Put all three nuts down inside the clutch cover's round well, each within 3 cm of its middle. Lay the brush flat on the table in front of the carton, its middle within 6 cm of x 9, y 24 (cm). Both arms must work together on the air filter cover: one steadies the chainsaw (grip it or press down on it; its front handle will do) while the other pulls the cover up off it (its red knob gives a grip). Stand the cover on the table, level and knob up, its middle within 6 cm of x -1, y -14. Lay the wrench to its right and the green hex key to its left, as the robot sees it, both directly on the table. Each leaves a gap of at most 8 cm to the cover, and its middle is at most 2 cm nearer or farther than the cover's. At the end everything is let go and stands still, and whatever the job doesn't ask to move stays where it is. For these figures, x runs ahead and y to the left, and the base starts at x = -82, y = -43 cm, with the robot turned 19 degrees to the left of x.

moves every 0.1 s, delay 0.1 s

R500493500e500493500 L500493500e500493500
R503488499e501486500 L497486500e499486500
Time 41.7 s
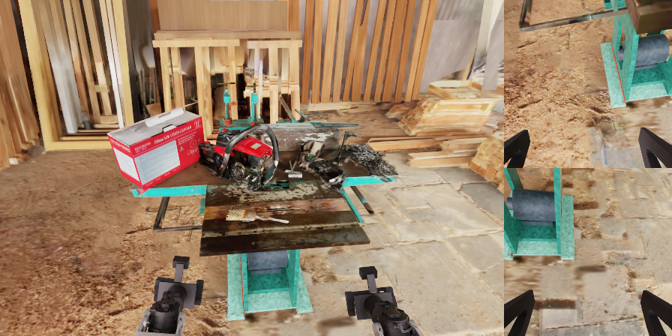C534 R590691362508564577599485503089e584655212 L448684365492561579599513500089e456655213 E500533

R503482499e501480499 L497480500e499480500
R503479500e500478500 L497478501e499478500
R503479500e500478500 L498477501e499478501
R502479499e501478500 L498477501e500478500
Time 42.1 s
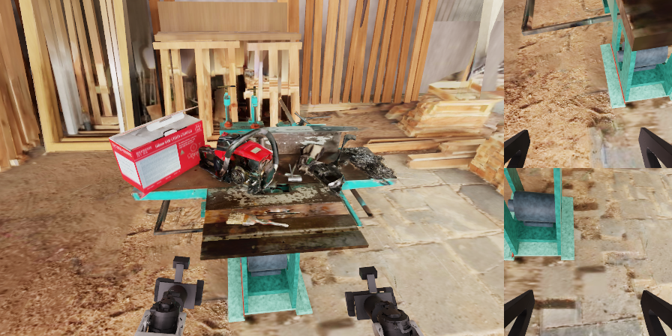C534 R587692361509564576599485501089e579656211 L446685366493561579599513498089e452656215 E500533

R501480499e500478499 L498478500e500478500
R503479499e500478500 L498478500e499478500
R503478500e501478500 L498477500e499478500
R502479500e501478500 L498477501e499478500
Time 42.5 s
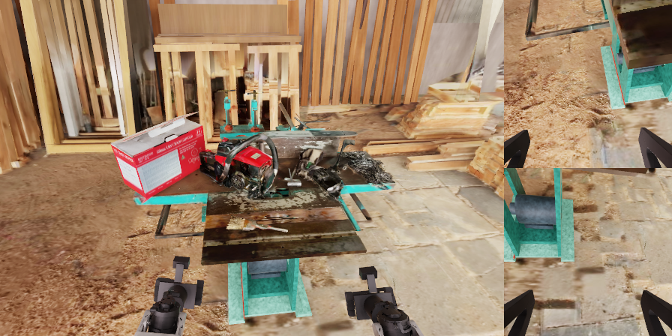C534 R588690362509564576599485501089e579655211 L446683367494561579599513498089e452655215 E500533

R502479500e500477500 L498477501e500478500
R503479499e500477500 L498477500e500477500
R503478499e501477499 L498478500e499477500
R502478500e500478500 L498478500e499478500
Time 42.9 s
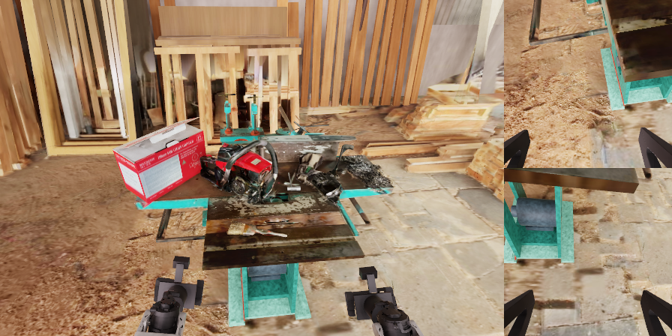C534 R587693359509564576599485501089e579657208 L446685363493561579599513498089e452657212 E500533

R502479500e500478500 L498477501e499478501
R503479500e501478500 L498478501e500478500
R502479499e501478500 L498478500e500478500
R503479499e500478499 L498478500e499478500
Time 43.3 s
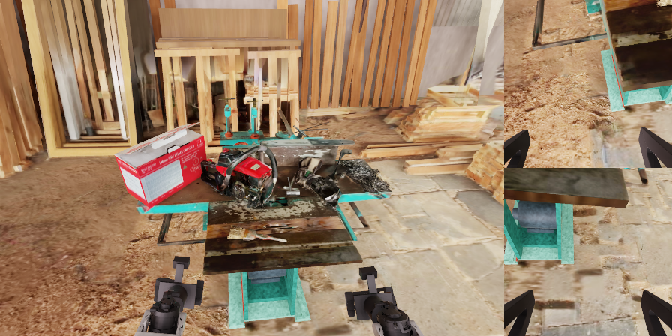C534 R586689361509564576599485501089e578653211 L445681366493561579599513498089e451653214 E500533

R503479500e500478500 L498477500e499478500
R502485500e501484500 L498484501e499484500
R502492500e501491500 L498491501e500491500
R503498499e500496499 L498496500e500496500
